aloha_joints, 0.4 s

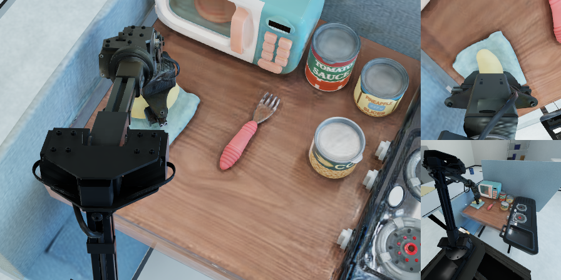R joints 27 29 3 1 55 62, 338 172 31, -1 2 -100, -58 -82 -1, 34. Camera -16 -117 887, 37 20 -91, 48 -88 0
[0.476, 0.512, 0.058, 0.016, 0.953, 1.079, 0.66]

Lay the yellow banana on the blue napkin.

[0.480, 0.528, 0.062, 0.012, 0.927, 1.081, 0.54]
